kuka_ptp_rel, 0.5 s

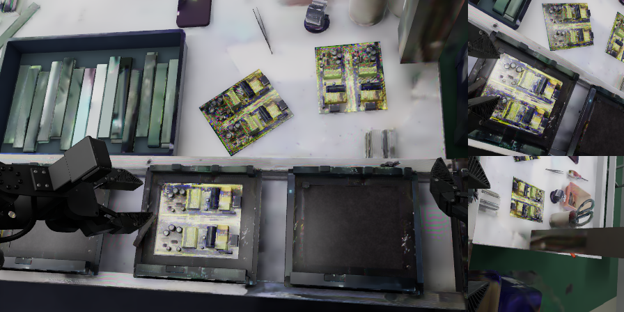R joints 26 -21 -16 -160 -56 72 -30, 366 -220 210, 80 12 -59, 15 -99 0, 108. L joints 42 70 34 -145 26 56 -50, 299 281 169, 19 -41 -89, -91 -41 -1, 51. Camera 145 -3 860, 31 18 -93, 5 -98 -17

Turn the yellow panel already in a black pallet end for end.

L: PTP_REL {A1 7.85, A2 37.21, A3 -4.72, A4 0.02, A5 19.91, A6 -7.14, A7 26.15}
L: GRIP(50.7)
